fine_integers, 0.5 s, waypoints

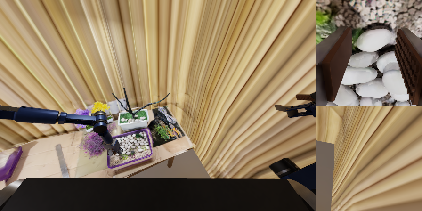R 333 -509 555, 80 0 -60, 28 -88 38, 75. L 324 287 57, 0 0 -100, 15 99 0, 33. Base. Camera 21 -2 844, 71 0 -70, 0 -100 0
33268,-50880,55494,25478,6439,12692,7540,32432,28675,5696,2387,31296,46,3307,0,0,0

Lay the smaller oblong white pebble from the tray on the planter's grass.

33273,-50891,55513,25475,6439,12695,7540,32540,28756,4530,2323,31297,45,3425,-1,1,-1
